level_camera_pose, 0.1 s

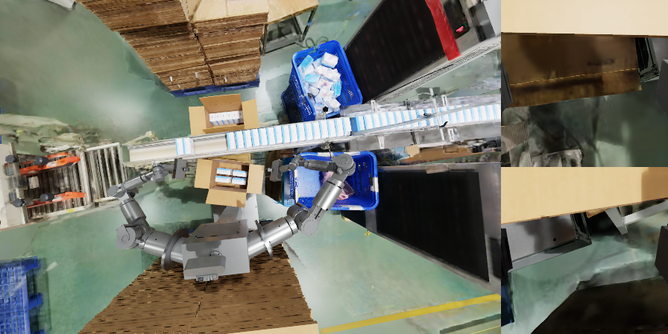R 148 1269 2, -52 84 -16, 17 29 94, 64. L -514 1283 27, 51 86 -7, -8 -3 -100, 65. Camera 1592, 0 100 4, 100 0 0
R537817250448584484517529594064 L371821257551586493492497400065

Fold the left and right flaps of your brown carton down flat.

R537821250448584483517529594064 L371821257551586493491497400064
